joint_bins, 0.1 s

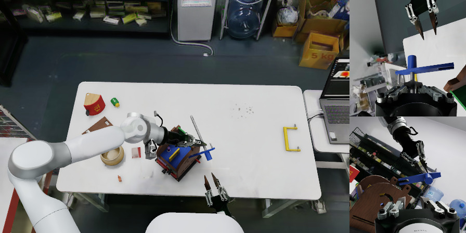R joints -57 36 -43 103 -12 13 64, 383 -119 174, 91 37 19, 20 -80 57, 32. L joints 145 54 -89 -90 26 -30 -11, 486 -95 258, 3 -88 -48, 16 48 -86, 10. Camera 48 -13 1338, 46 3 -89, 3 -100 -2

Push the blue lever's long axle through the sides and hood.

129 129 127 127 128 131 126 95 126 125 129 127 128 127 127 0
